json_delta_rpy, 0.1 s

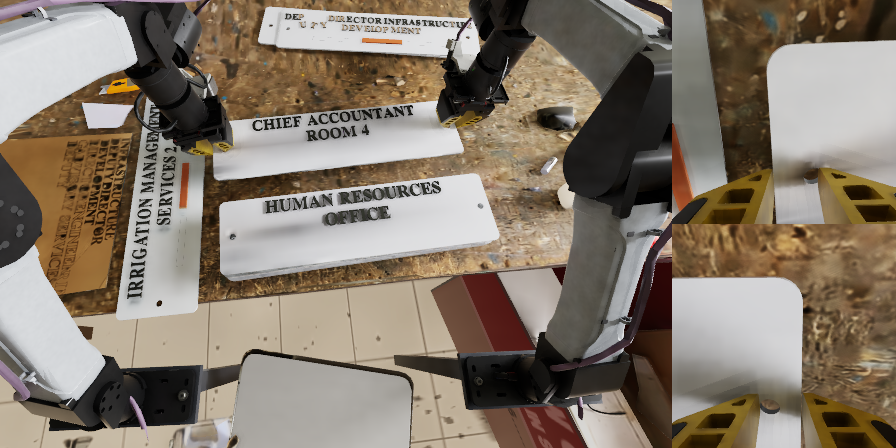R 456 -248 54, -3 14 -99, 10 -98 -14, 22. L 402 195 63, 1 -15 -99, 14 -98 15, 23. Camera 54 4 554, 36 -3 -93, -4 -100 2

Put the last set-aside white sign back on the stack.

{"right": {"position": {"x": -10.3, "y": -2.0, "z": 6.9}, "rotation": {"roll": -0.2, "pitch": 0.4, "yaw": 0.0}, "grip": 0.24}, "left": {"position": {"x": -10.4, "y": -1.5, "z": 6.2}, "rotation": {"roll": -0.2, "pitch": 0.6, "yaw": 0.0}}}
